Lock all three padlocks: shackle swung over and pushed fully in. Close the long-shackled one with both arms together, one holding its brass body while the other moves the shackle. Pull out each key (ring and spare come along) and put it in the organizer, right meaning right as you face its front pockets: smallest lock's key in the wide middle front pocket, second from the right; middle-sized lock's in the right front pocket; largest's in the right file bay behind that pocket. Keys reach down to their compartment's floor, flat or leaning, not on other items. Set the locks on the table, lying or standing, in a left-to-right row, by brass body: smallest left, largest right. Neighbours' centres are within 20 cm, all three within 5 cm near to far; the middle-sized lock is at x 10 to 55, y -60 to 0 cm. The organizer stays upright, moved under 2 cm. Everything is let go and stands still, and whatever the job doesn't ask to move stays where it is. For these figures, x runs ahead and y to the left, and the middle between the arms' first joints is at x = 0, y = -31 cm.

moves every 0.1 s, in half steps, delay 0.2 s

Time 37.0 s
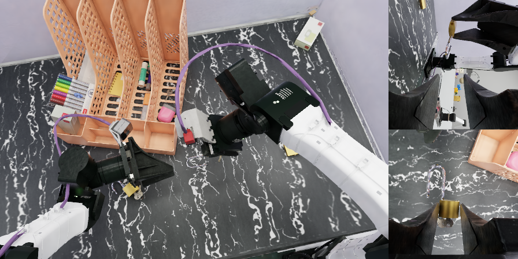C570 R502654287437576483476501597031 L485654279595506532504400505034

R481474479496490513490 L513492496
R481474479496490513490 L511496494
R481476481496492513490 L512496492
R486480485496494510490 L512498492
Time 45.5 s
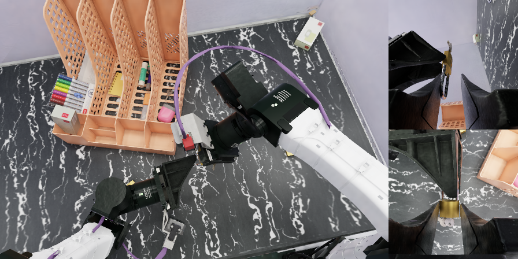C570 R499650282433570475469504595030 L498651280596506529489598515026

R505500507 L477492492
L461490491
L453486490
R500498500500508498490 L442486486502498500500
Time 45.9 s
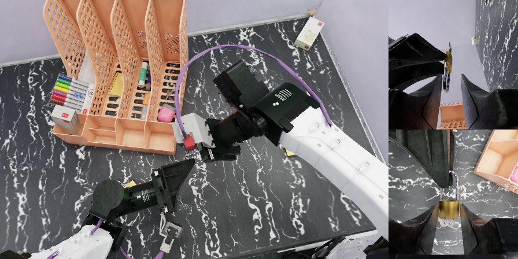C570 R500651283434572478470502595030 L496652279596506528489598515026

R502498500501516496490 L436488481499498504500
R508500501502538490490 L433484474494490513500
R512504500502556486490 L435486466484482522500
R518506503500586478490 L472484463473474530500
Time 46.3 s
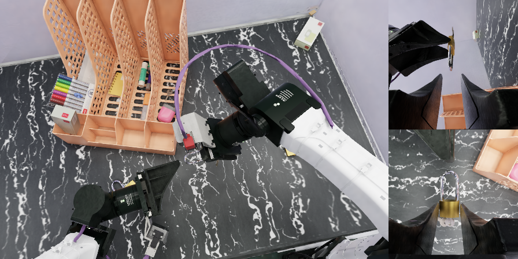C570 R501651284435574482475502597030 L486649277595506532488598517026

R517506507499608471490 L502494466462466534500
R520508516494628466490 L528518480449456540500
R527512521488644465490 L544528491442450543500
R535518522481652466490 L536530504442442545500
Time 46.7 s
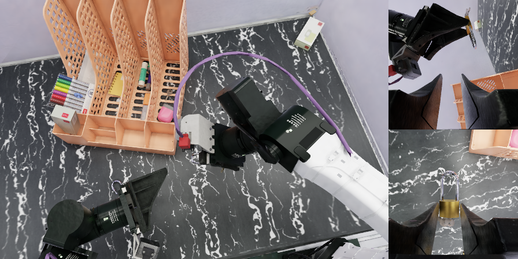C570 R505651282444583506514502599030 L486637269591515539478597513026

R541514521479658468490 L525526508442436545500
R541514519473658471490 L517518509444432543500
R545520512466658472490 L515512507446430541500
R548522502461656477490 L519516507449430540500
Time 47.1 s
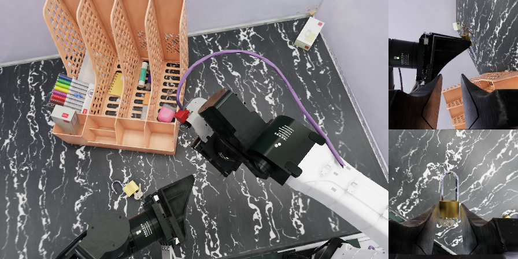C570 R508652285470591527572504569030 L499634266579539547462592489026

R552522495458656483490 L519518505451432538500
R556520491457654489490 L523530518460442530500
R554518491457650493490 L525542529470450523500
R542518489462632498490 L516556535481464517500
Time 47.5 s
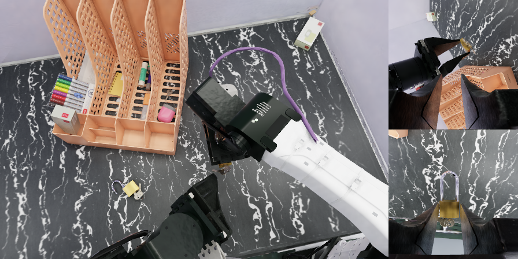C570 R513653286494598520600505506030 L510633267560560553454580461026

R529516485465614502490 L518556540488474512500
R515514484473584503490 L516542537495482505500
R511516482477562502490 L521526540500488500500
R507516481484540499490 L522512538503490494500
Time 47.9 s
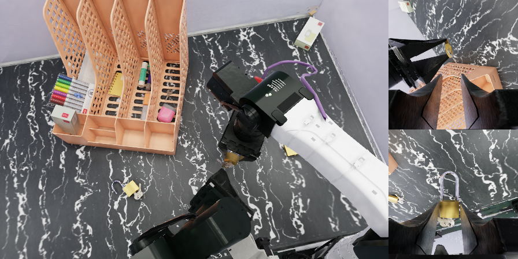C570 R519654288498600508587505451030 L513644271548571552451571449026

R507514481487524496490 L524504537505490493500
R507510485491516494490 L519494534505490493500
R508508487493510495490 L515490531505490493500
R508508487493508495490 L509486528505490493500
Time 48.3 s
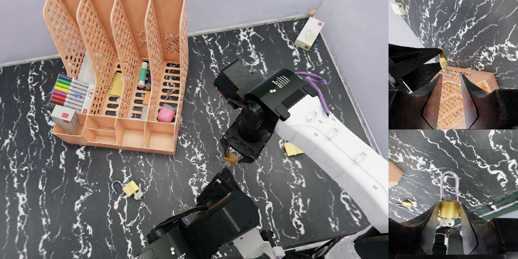C570 R519655287498600504579504439030 L516649274547571552451570448026

R508508487493508495490 L504484525505490493500
R508508487493506495490 L502484523503490494500
R508508489495504495490 L500486522503490496500
R505506493 L501486520503492496500
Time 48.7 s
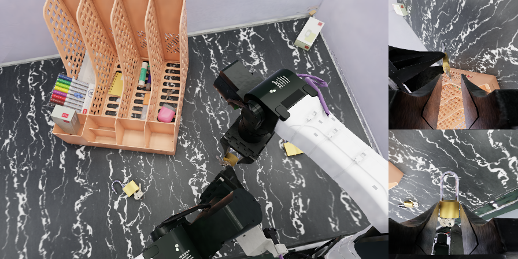C570 R520655286499600502578502437030 L517648274548570553452571449026

R503504496 L499488520503492496500
L497492516502492498500
L498496510502494498500
L499496506
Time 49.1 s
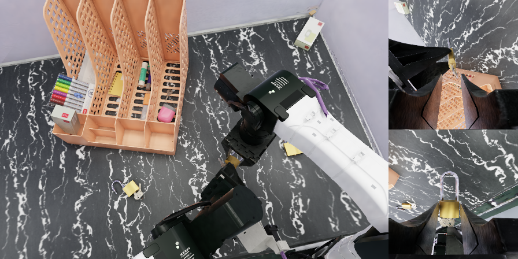C570 R520656285500600501577500436030 L517647276548569554453572449026

hold
hold
hold
L504504501
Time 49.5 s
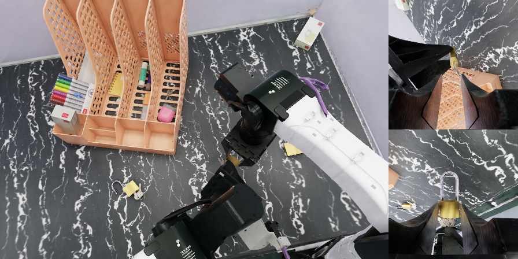C570 R520656285500600501577500436030 L517647277547569555455573448026

L504508503502500498500
L505516505
L505524505503500496500
L504530503
L500534500
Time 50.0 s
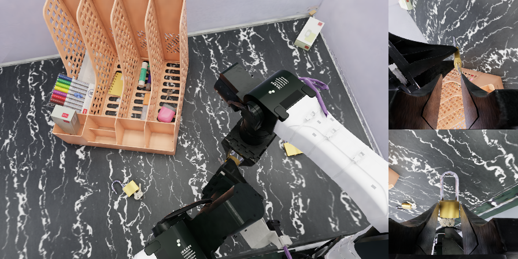C570 R520656285500600501577500436030 L519646278549566557457575450026

L496532497
L495532495
L493532495
L493532495497500506500
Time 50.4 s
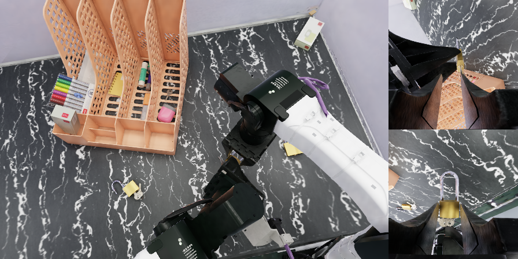C570 R521656286501600501577500436030 L519646279550564558458576451026

L493532495497500506500
L493532495497500506500
L493530493497500506500
R497498495 L493530491495502507500
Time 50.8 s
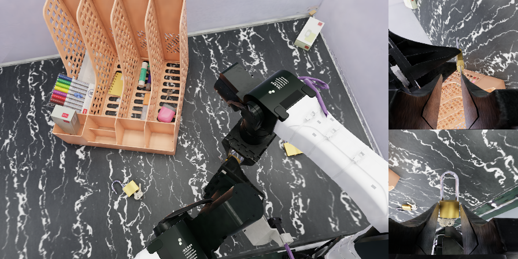C570 R521656286501600502577500436030 L519646279550563559459577451026

R497498495 L493528491495502507500
R497498495 L494526489494502509500
R497498495 L494524489492502509500
R497496495 L494522489492502509500
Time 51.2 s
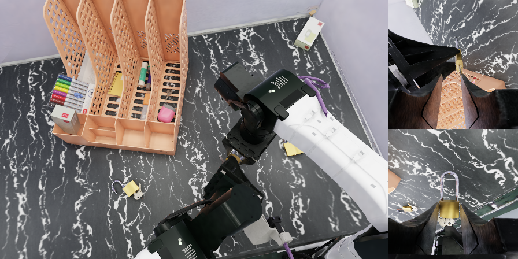C570 R521656287502600502576500436030 L519647280550562560460578452025

R497496495 L493520491495502507500
R497496495 L493520491495502507500
R499496496 L495520491495502507500
R499496496 L495520493495502507500
R499496496 L495518493495502507500
R499496496 L495516495495502505500
R499496496 L495516495495502505500
R499496496 L497516495495502505500
R499496496 L497516493495502505500
R499496496 L497516493495502505500
R499496496 L497516493495502505500
R499496496 L497516493495502505500
R499496496 L497514493495502505500
R499496496 L497514495495502503500
R499496496 L497514495495502503500
R499496496 L499514494
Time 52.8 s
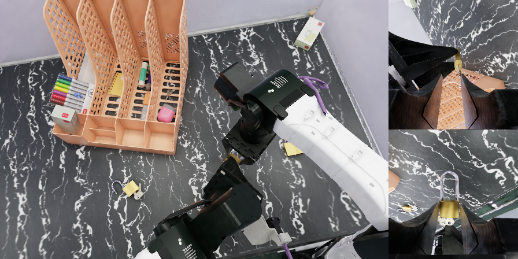C570 R521657286501600502576500436030 L519648279549564559459577452025

R498496498 L499514494
R500496498 L494504487
R500496498 L489494484
R498496498 L487496480500502502500
L485498481502500498500
R504498501 L485500483505500495500
R507498507 L486502487507500495505
R506500511507500495490 L487498494505498497505
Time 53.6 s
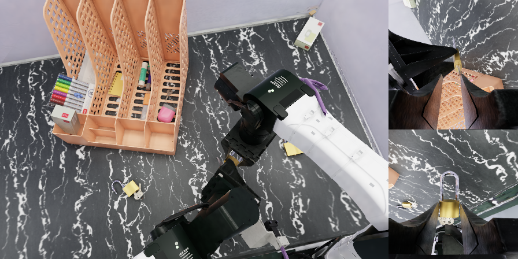C570 R520656285499600498576500435031 L517648277550563559459578452025

R508500514509500495490 L492484499505498495500
R507502515509500495490 L501464504508498489500
R506510521509500493490 L514440513513498482500
R505510519509500495490 L514442513513498482500
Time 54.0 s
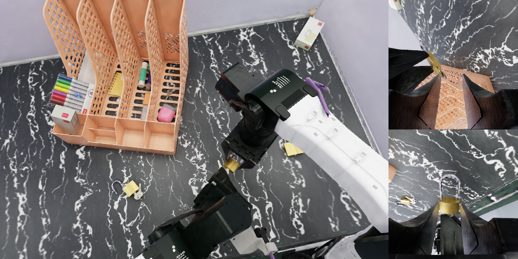C570 R520655283498600497577500436030 L514655274546569556453572449030

R505510519509500495490 L514442513513498482500
R503508517507500495490 L514442513513498482500
R502508514505500497490 L514444513513498482500
R498508510 L512450512513498484500
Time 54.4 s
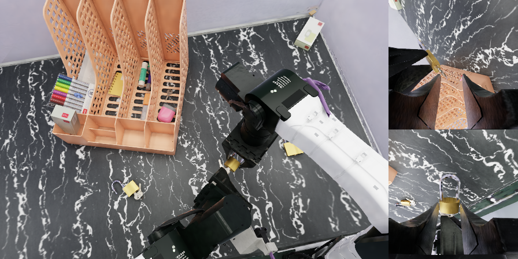C570 R520655284499600499577500436030 L514655275546568557454573450030

R497508506 L510464510508498489500
R497506504 L507482507505498495500
R498506502 L503496505
R500506500 L504498503
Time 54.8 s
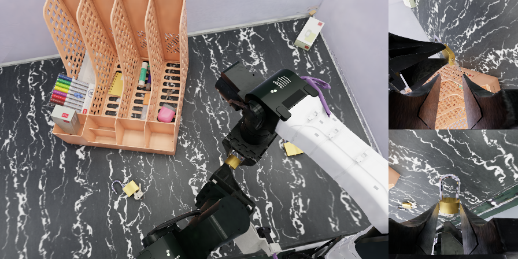C570 R520655286500600501577501436030 L515649276551562560459578453030

R498506498 L504500501
R498506498
R498506498
R500506500 L502504498
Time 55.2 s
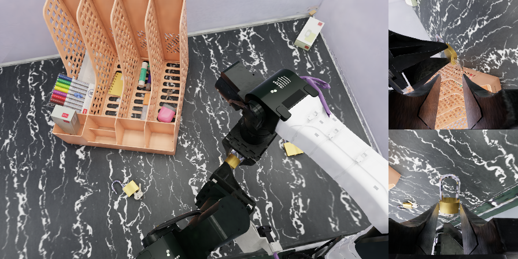C570 R520655286500600501577501436030 L515648276551561561460579453030

L502506498
L502508498
L500508498
L500510498
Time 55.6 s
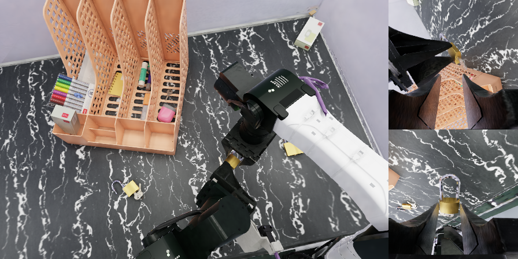C570 R520656286500600500577500436030 L515647276551561561461579454030

L500510498
L500508500
L500508500
L498506500
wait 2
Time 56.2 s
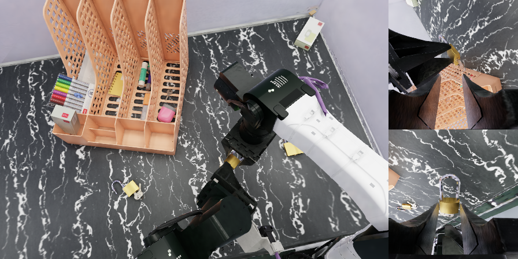C570 R520656286500600500577500436030 L516648276551561561460579453030

hold
L500490502503500496500
L501478504505498493500
L505454505518498479500
L508428503530496465500
L501434496545498451500
L490444486554498444500
L486472485556500447506
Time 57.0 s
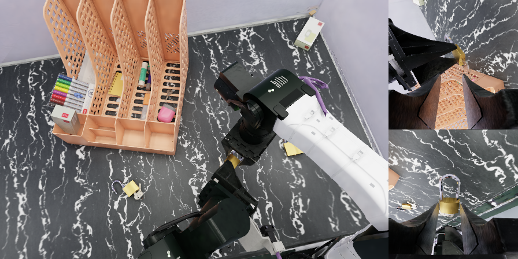C570 R520656286500600500577500436030 L516645276555552565467585459030

L489486492557500451506
L492498497549500462506
L496514499541500475500
L496508499531500485500
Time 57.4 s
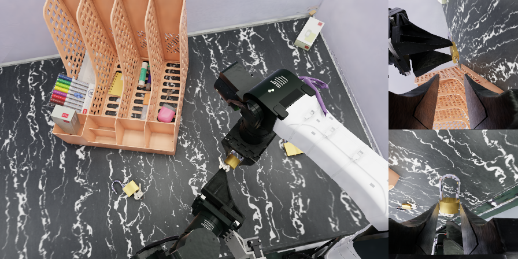C570 R520656286500600500577500436030 L513651273562529573483596477036

L496494499524500488500
L496476499518500489500
L494474497514500490500
L492486497511500496500
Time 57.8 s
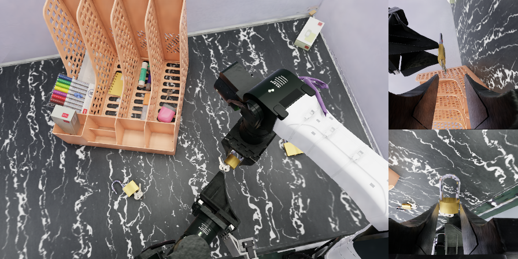C570 R520656286500600500577500436030 L514655273563519575488598485036

L491494494508500499500
L491498494506500501500
L491502494
L493502495
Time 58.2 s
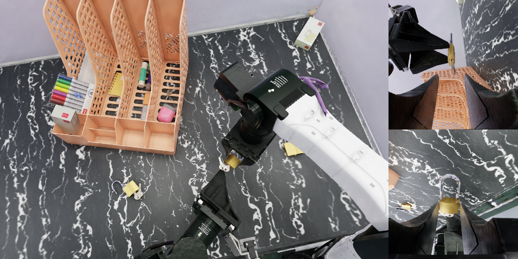C570 R520656286500600500577500436030 L514653273563515576491599488036

L496498497
L498496498
hold
hold
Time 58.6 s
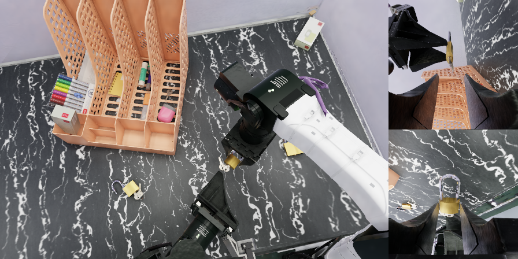C570 R520656286500600500577500436030 L513653273563515576490599489036

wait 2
L505500505
L508502510
L517502519
L522504526
L527498533
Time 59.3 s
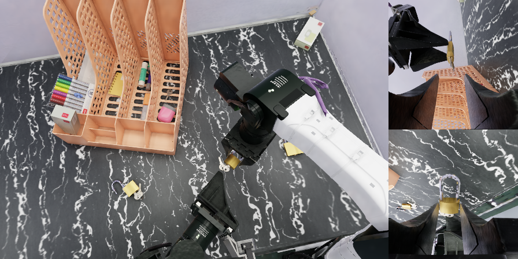C570 R520656286500600500577500436030 L513654273563515576489599489036

L527492533
L524488528
L518490527
L512492522
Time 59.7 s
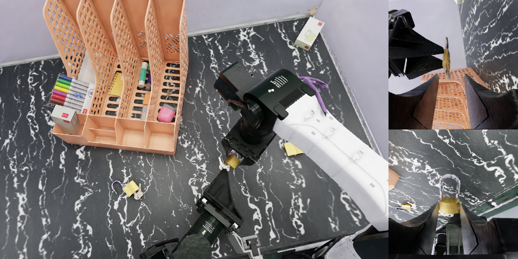C570 R520656286500600500577500436030 L517655275563515576489599489036

L509492520
L507494515
L507492515
L507492515
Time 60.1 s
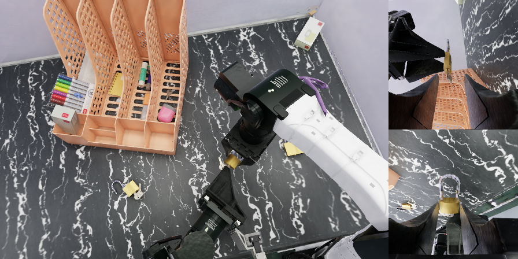C570 R520656286500600500577500436030 L517655276563515576489599489036

L507492515
L508494514
L505500507
L504506501
L500506498
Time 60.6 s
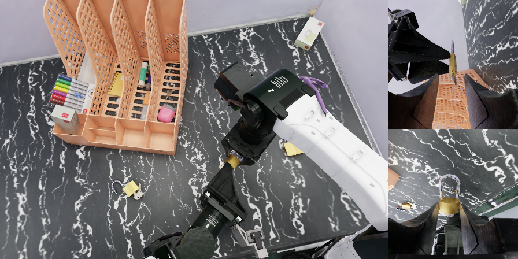C570 R520656286500600500577500436030 L518653278563513576491599490036

L500504500
hold
hold
hold
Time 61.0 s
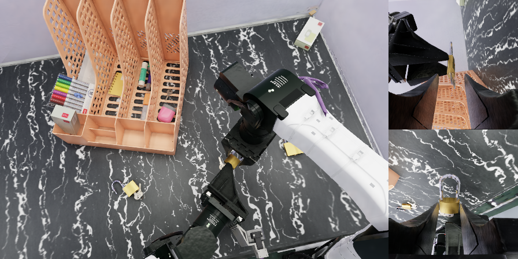C570 R520656286500600500577500436030 L518654278564515576490599489036

hold
L498498500500500500463
L498498500500500500463
L498498500500500500476
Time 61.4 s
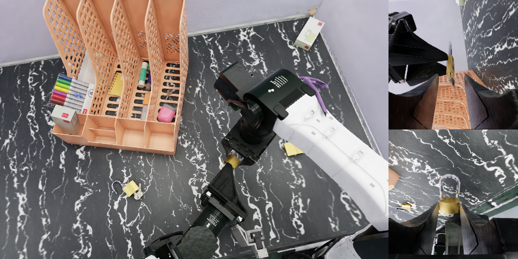C570 R520656286500600500577500436030 L518654278564515576490599489024

L500498500500500500495
L500498500500500500495
L500498500500500500495
L496498497
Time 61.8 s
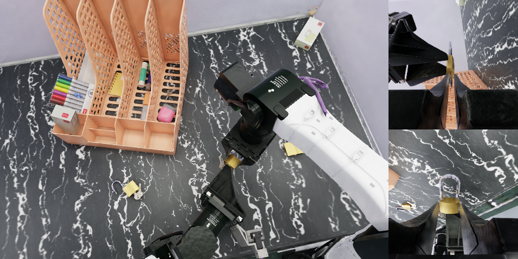C570 R520656286500600500577500436030 L518654278564515576489599489005

L493498495
L486496487
L479496480
L469500468500498502495
L460506459497498506495
L448508446494500511495
L438510437489502516495
L412508434479502519495
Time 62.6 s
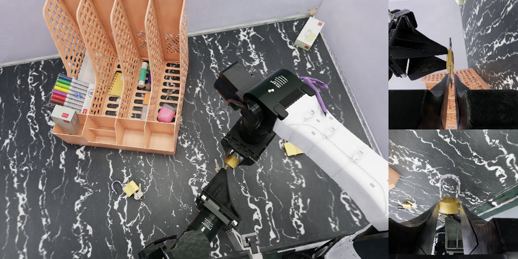C570 R520656286500600500577500436030 L514653275564516575488599489005

L395498435469504515495
R499504504502500500490 L381488473446488495495
R499508508504498501490 L379494510421474476495
R498516514504490499490 L385522545400456469495
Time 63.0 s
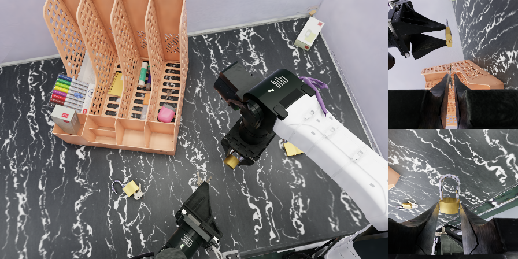C570 R520656286500600500577500436030 L501647267564524573485597482005

R497524520506482499490 L403542556387450462495
R494530525509468497490 L416556551383444460495
R493538531509460495490 L419566545382440457495
R490546535511446496490 L422564539383432458495
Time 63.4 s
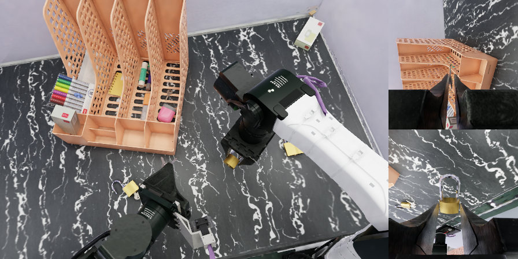C570 R520656286499600501580502441030 L482641281551542575513583445005

R487550538515436496490 L423556535388426456495
R485552538517424497490 L432536551403424453495
R486556536519416497490 L439520569417422449495
R486560534519412497490 L437534585440434457495
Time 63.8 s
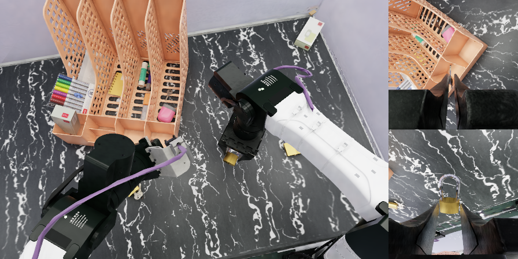C570 R519662290499600505593502463030 L468645296536566566551545427005

R488562534519412497490 L431552594461450467495
R490568533516424499490 L445592558473470481495
R491574531514436498490 L464616530479486490495
R494578525511458498490 L495606505487496494495
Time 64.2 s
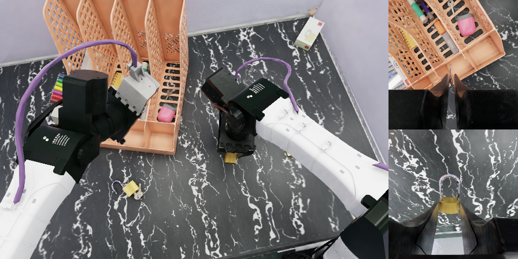C570 R518669291497600509600503502030 L454651312527575560578520440005

R493578519508474499490 L509594497493500493495
R491564519508486499490 L514578498497502493495
R489554516508492501490 L518566503501502494495
R487544518508494501490 L516566501
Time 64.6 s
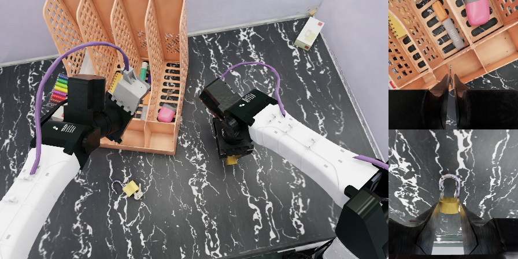C570 R519679292497600509598501518030 L451665312526579556579515441005

R489542514506496501490 L513572496499500496495
R492540511 L514568490497500495495
R495540507 L514560492495500495495
R497532506 L514540492
